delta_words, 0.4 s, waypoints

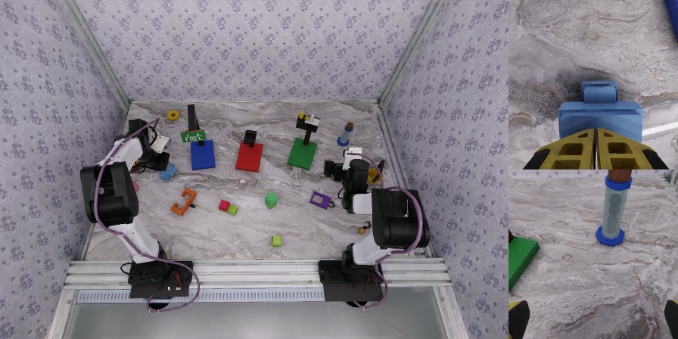R 328 886 549, 9 45 89, 100 -4 -8, 93. L -350 900 543, 9 96 27, 97 -3 -25, 0. Camera 957, -1 86 50, 100 1 0

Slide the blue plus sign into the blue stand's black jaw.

R right 0 tipaway 0 L up 5 near 1 tipaway 0
